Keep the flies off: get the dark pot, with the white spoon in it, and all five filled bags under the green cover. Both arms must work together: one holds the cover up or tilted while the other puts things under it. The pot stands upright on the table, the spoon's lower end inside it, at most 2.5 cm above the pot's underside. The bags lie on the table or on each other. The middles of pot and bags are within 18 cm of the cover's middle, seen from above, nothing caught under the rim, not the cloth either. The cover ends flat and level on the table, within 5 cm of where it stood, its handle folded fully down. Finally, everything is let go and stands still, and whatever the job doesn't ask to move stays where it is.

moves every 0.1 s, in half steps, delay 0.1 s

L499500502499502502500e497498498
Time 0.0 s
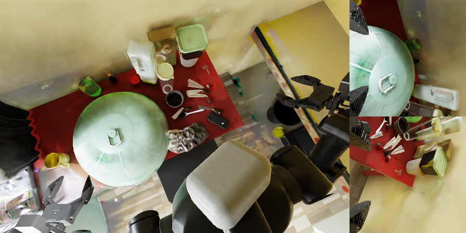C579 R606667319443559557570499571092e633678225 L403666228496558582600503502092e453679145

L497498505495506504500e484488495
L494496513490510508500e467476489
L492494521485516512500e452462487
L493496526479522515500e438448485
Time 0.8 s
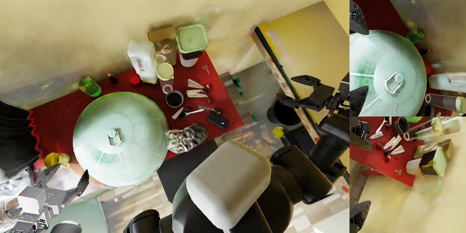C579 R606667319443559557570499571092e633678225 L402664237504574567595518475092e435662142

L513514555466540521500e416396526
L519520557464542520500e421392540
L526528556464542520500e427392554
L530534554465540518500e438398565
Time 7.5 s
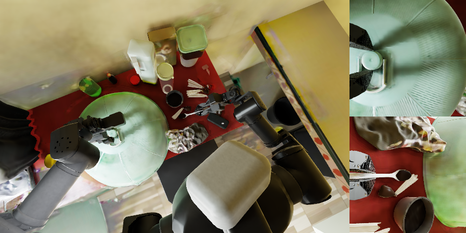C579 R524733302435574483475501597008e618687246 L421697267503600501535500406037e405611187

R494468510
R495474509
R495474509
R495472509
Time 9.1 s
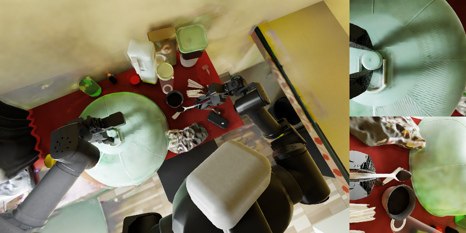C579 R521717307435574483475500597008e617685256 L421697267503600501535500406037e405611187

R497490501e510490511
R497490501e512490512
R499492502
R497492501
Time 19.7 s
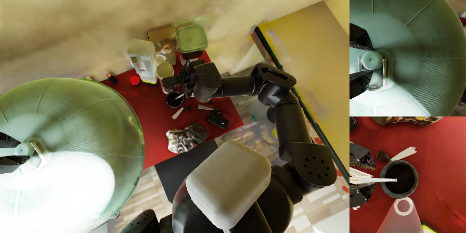C579 R507712322489599496463499593025e587648304 L401606247505600500567497426037e438560174

L495488504
L495488504
L495488504
L497492505
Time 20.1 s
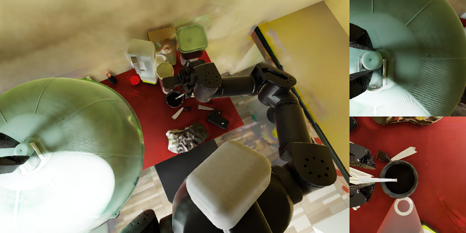C579 R507712322489599496463499593025e587648304 L401606247504600501567498426037e438560174

L498494503
L499496502
L499496502
L499496502
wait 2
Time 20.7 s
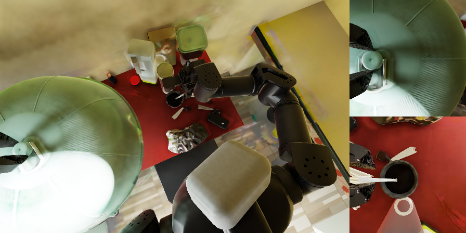C579 R507712322489599496463499593025e587648304 L401605248503600502567499426037e438560174

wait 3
R482516472499500506500e498520492
R450538422497500520500e492558474
R443544399494498522500e492570467
R470526434494498510500e495540481
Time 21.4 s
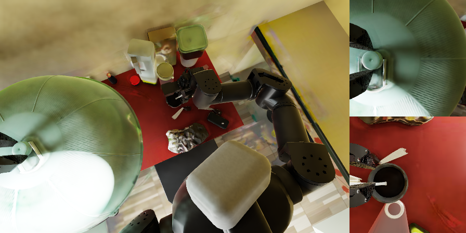C579 R501716314481598497463496593025e586653302 L401605248503600502567500426037e439560174

R493506484
hold
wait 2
R496508500497502517500
R492516497492504532500
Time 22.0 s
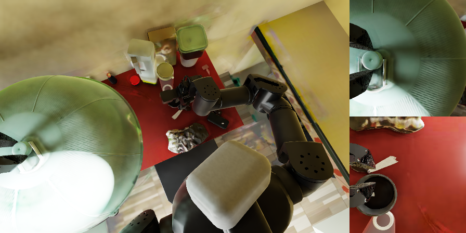C579 R498718309476597495463496593025e587659298 L400605248503600502567500426037e439560174

R500528493487508537500
R498526492487508537500
R498526492487506537500
R499526494487506537500
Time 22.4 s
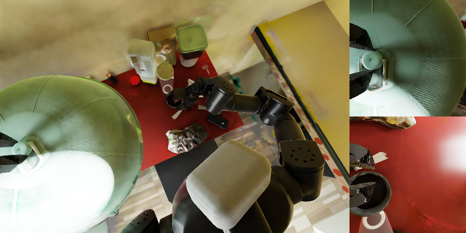C579 R495722309452587490467492594025e600671287 L400605248503600502567500426037e439560174

R502528497485508535500
R504530498486510534500
R504530498488508535500
R502530497488508535500
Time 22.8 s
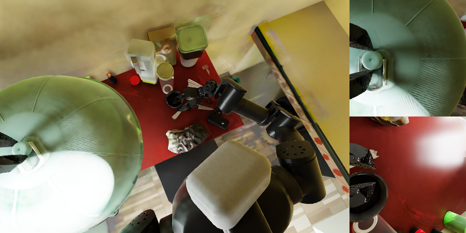C579 R493725308429569486473491596025e610679273 L400605248503600502567500426037e439560174

R507526500491506518475
R506516499495504504475
R500500500499500502482
R501502498497500501493
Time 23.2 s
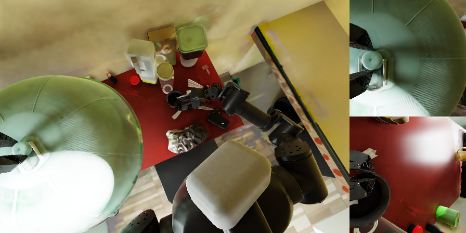C579 R494728308421560486476492597008e614682267 L400605248503600502567500426037e439560174

R501502498497500501493
R501502498500500500493
R503492492
R504482486
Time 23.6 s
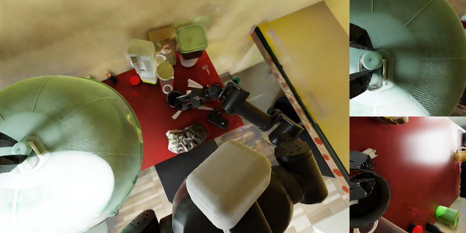C579 R494728308421560485477493597008e614682266 L400605248503600502567500426037e439560174

R502472485
R501470487
R501470487
R501470487
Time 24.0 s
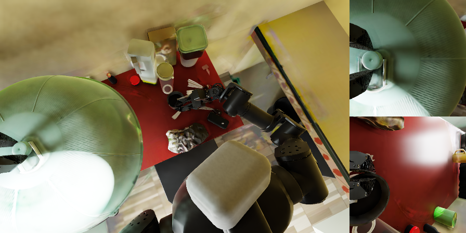C579 R495724306422560485477493597008e616681266 L400605248503600502567500426037e439560174

R502470485
R500474488
R499486494
R499494497
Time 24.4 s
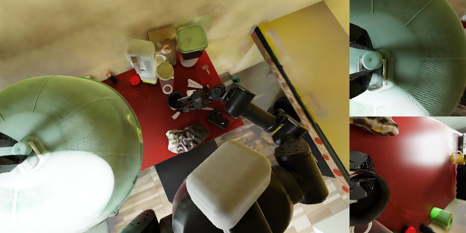C579 R495719303422560485476493597008e617681266 L400605248503600502567500426037e439560174

hold
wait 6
R489498498499500502493e492502505
R461496490494498506493e477504514
R424492479491496511493e454508525
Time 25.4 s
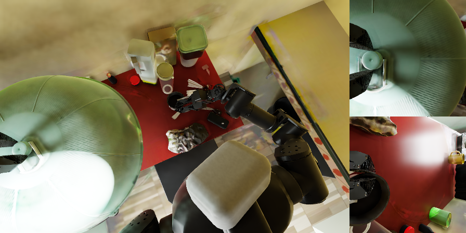C579 R494718303421559485477493597008e615681267 L400605248503600502567500426037e439560174

R389488467490494513493e432508538
R365484452488492512493e414502548
R352482439488490512493e400494556
R348486430491488506493e390482559
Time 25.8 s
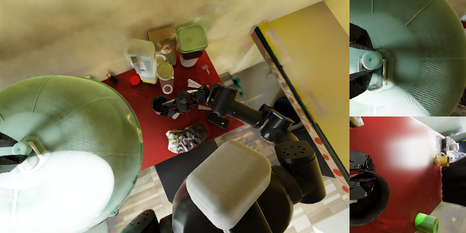C579 R471716295416550478474499597008e602682274 L400605248503600502567500426037e439560174

R355492427496486502493e383468559
R368500428502486497493e384456558
R389514441508490491493e390446552
R410522456513492487493e398440543
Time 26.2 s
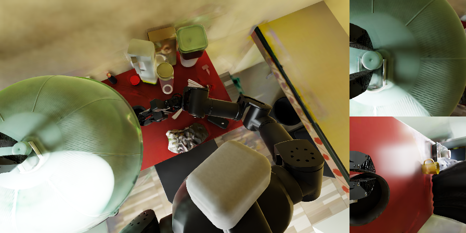C579 R443715281418549470467502594007e580676285 L400605248503600502567500426037e439560174

R433526475517494487493e413440533
R450526493519498488493e430444525
R467524503515500491493e447456517
R481514507510498495493e469472509
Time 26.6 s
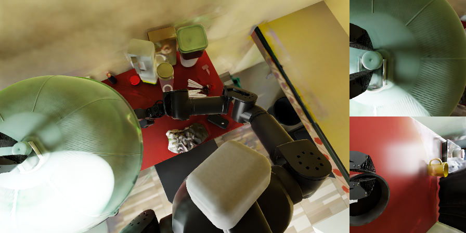C579 R430719276423558474465496594007e564665291 L400605248503600502567500426037e439560174

R493506507507500497493e486486503
R498502503
hold
hold
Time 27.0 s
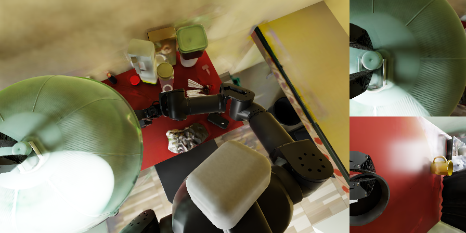C579 R428721277424560476465493594007e561663292 L400605248503600502567500426037e439560174

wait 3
R500512500
R500524500
R502534501
R502536501
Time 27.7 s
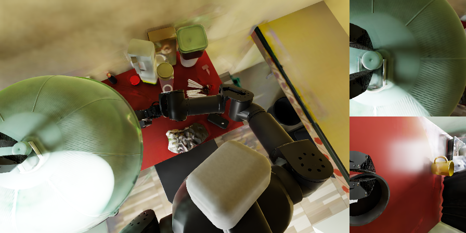C579 R428723277424560476465493593007e560663291 L400605248503600502567500426037e439560174

R502534501498498499493
R503520499498498499515
R503512502499500497515
R504510500499500497513
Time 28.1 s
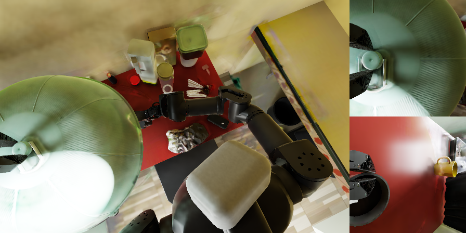C579 R428727277424560475464493593012e560664290 L400605248503600502567500426037e439560174

R503508502501500498506
R503506502
R503506502
R503506502
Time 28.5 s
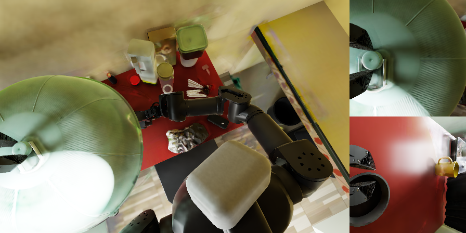C579 R428727277424560475464493593021e560664290 L400605248503600502567500426037e439560174

R503506502
R505494503
R507482504
R507472504
R504482505
R506486499500502500522
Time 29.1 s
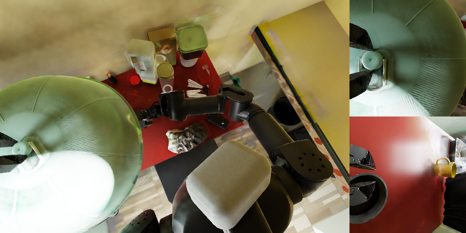C579 R428724277424561475464493593022e561663291 L400605248503600502567500426037e439560174

R509484494498502499522
R509476489498500499517
R510474492500500500507e509484515
R510474492
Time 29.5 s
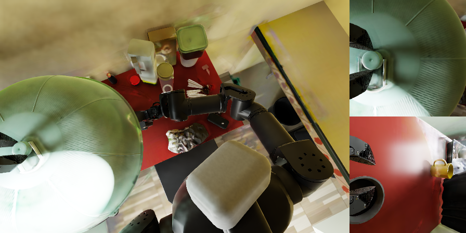C579 R430719275424560475464494593042e562662293 L400605248503600502567500426037e439560174

R511478490
R512480488
R508486495
R503496502
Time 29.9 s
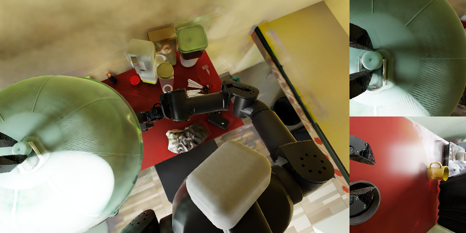C579 R431714272424560475464493593044e564660295 L400605248503600502567500426037e439560174

R502502504
R502502504
R502502504
R502504504
R502504504
R501502503
R501502503
R501504503
R502504501
R502504501
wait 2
R506502501e506506499
R517500499496500500500e519518493
R531496500490502501500e537536485
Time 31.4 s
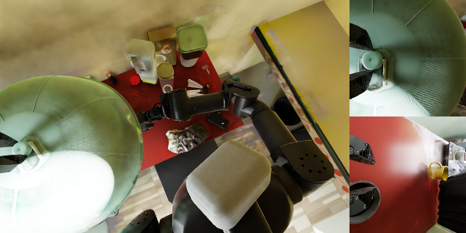C579 R432714272424560475464494593044e565661294 L400605248503600502567500426037e439560174

R547496508487504502500e556552478
R565496521487508502500e572562467
R585502541488514500500e587566458
R609512560490520496500e601564447
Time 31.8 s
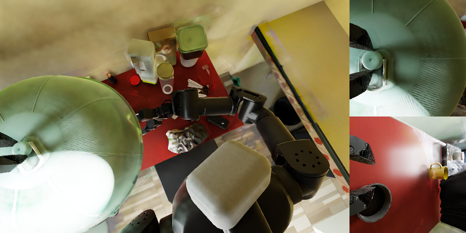C579 R443713276424559473467500594044e577670289 L400605248503600502567500426037e439560174

R635524579495524492500e610556436
R656530587498528487500e614546429
R673536588499530483500e612532428
R682536582501530479500e608518428
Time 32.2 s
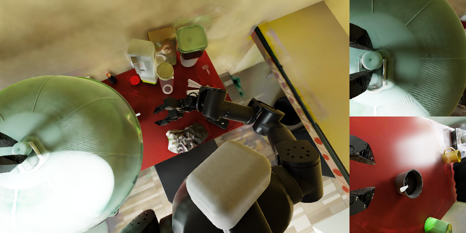C579 R472719292425564485484504599044e597680278 L400605248503600502567500426037e439560174

R681532572504530479500e600506433
R667520554504528479500e588496441
R646514541504522479500e572490453
R610506528505516484500e553488464
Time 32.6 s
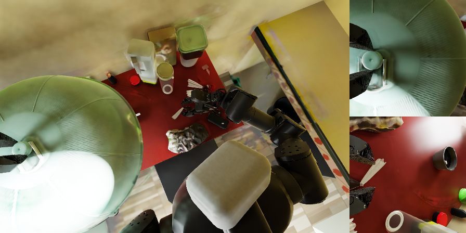C579 R507724306434576501504502600044e616682266 L400605248503600502567500426037e439560174

R566504515504510490500e533492478
R526502504e514496490
R506500501
hold
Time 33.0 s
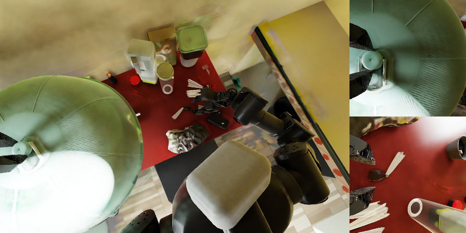C579 R518725309439579506510500599044e622680262 L400605248503600502567500426037e439560174

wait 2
R497512501
R493522500
R491532499
R489532498
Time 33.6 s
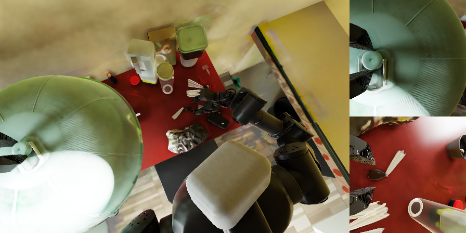C579 R517727309439579507510500599044e621681261 L400605248503600502567500426037e439560174

R494526499
R492526497
R491530499
R489532498
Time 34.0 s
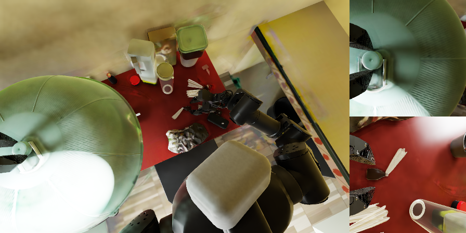C579 R516732309439579507510500599044e620682260 L400605248503600502567500426037e439560174

R489532498499502502500
R491526499
R498516496498500499460
R501506498500500500460
